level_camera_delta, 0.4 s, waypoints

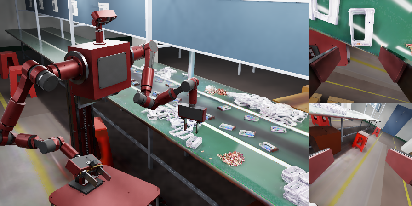R -232 777 1148, 76 36 -54, -44 -31 -84, 92. L 216 765 1646, -1 100 1, 84 1 -54, 68. Base. Camera 880, 0 34 94, 100 0 0

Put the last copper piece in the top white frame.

R500500500500500500500 L501494500500500500502 B500500500
